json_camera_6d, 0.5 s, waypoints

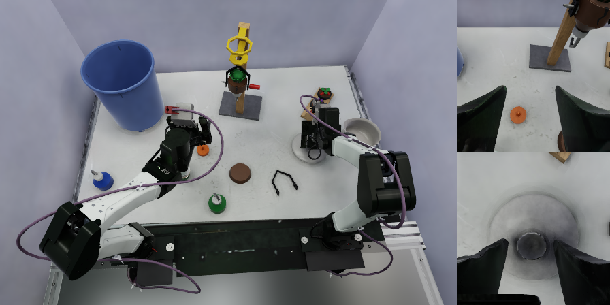R 313 -42 1053, 0 -20 98, 100 -1 0, 62. L -98 -97 876, 18 -80 57, 98 7 -21, 63. Camera 957, 0 -47 -88
{"right": {"position": [0.313, -0.042, 1.053], "rotation": [-0.010, -0.980, -0.198, 1.000, -0.011, 0.000], "gripper": 0.062}, "left": {"position": [-0.098, -0.097, 0.876], "rotation": [-0.125, -0.593, -0.795, 0.976, 0.072, -0.207], "gripper": 0.063}}

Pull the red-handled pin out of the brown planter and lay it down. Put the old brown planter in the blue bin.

{"right": {"position": [0.313, -0.040, 0.994], "rotation": [-0.002, -0.976, -0.219, 1.000, -0.003, 0.005], "gripper": 0.062}, "left": {"position": [-0.027, -0.140, 0.904], "rotation": [-0.068, -0.401, -0.913, 0.935, 0.294, -0.199], "gripper": 0.057}}
